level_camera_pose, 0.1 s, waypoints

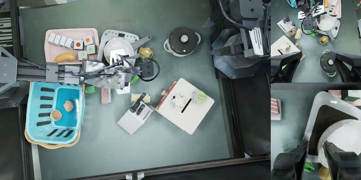R -64 718 132, -6 95 31, -11 -32 94, 25. L 195 477 165, -65 75 -10, -14 1 99, 62. Camera 774, 0 100 7, 100 0 0
R484679283494595531489468594025 L549619291435575490486501599062

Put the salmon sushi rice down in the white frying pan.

R484679283493595531489469594027 L548621291436577491486500599063
